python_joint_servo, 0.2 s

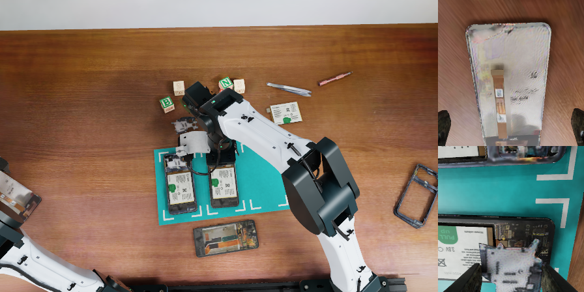R joints 38 130 103 -64 -2 -54, 332 24 47, -5 2 -100, 100 5 -5, 45. L joints 50 125 98 -63 0 -7, 269 570 57, 0 -1 -100, 84 -55 0, 88. Camera 37 46 907, 35 -3 -94, -3 -100 1
right.servo_j([0.662, 2.260, 1.797, -1.123, -0.036, -0.946])
right.gripper.move(0.045)
left.servo_j([0.869, 2.182, 1.717, -1.096, 0.008, -0.115])
left.gripper.move(0.088)

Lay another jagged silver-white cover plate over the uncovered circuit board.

right.servo_j([0.664, 2.271, 1.826, -1.117, 0.005, -0.953])
right.gripper.move(0.039)
